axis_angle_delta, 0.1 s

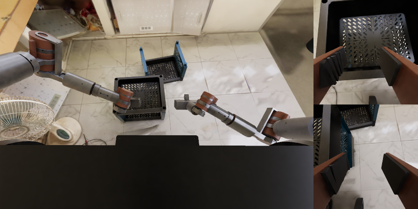R 478 -173 353, 53 2 -85, 0 -100 -3, 50. L 495 172 350, 53 3 -85, 0 -100 -3, 49. Base. Head 0 68. Camera 154 -1 1112, 37 1 -93, 0 -100 0

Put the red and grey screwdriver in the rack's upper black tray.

right position: 0.0 0.0 0.0; gripper: 4.9
left position: 0.0 0.0 0.0; rotation: 0.58 -0.71 -0.40 0.1; gripper: 4.8
base: 0.0 -1.0 -0.5
head: 0.0 -0.1
